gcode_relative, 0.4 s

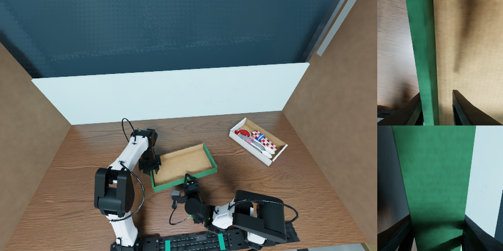R 250 7 121, 96 21 -17, 18 -1 98, 43. L 297 177 117, -23 -2 -97, 20 -98 -2, 28. Camera -45 9 872, 65 -4 -76, -8 -100 -2

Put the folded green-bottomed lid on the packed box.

T1 G91 G1 X0.5 Y1.5 Z-1.5 A-0.3 B0.2 C0.4 S0.0
T2 G91 G1 X-10.4 Y28.6 Z30.7 A0.4 B-5.0 C1.2 S28.5
